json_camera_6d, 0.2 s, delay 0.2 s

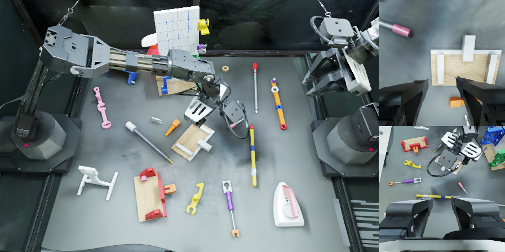R 270 -88 640, -59 43 69, 2 -84 54, 26. L 41 -21 893, -1 54 84, -60 67 -44, 39. Camera 810, -1 -54 -84
{"right": {"position": [0.270, -0.088, 0.640], "rotation": [-0.807, -0.335, -0.486, 0.022, -0.840, 0.542], "gripper": 0.026}, "left": {"position": [0.041, -0.021, 0.893], "rotation": [0.802, 0.505, -0.319, -0.597, 0.673, -0.436], "gripper": 0.039}}

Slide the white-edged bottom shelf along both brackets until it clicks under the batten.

{"right": {"position": [0.270, -0.088, 0.640], "rotation": [-0.807, -0.335, -0.486, 0.023, -0.840, 0.542], "gripper": 0.026}, "left": {"position": [0.041, -0.009, 0.911], "rotation": [0.802, 0.506, -0.317, -0.597, 0.672, -0.438], "gripper": 0.040}}
